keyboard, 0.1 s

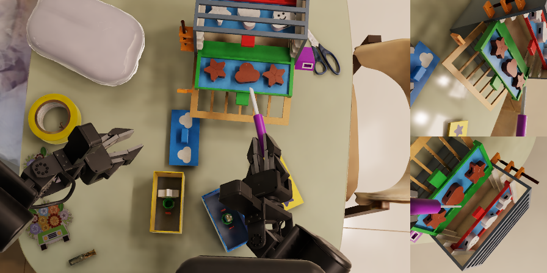R 115 941 199, -1 31 95, 78 -59 20, 18. L -152 965 207, 69 57 45, 55 0 -84, 29. Camera 1168, 0 97 22, 100 0 0

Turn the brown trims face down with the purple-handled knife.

R> d4 r3 k2 e1 j4 x18
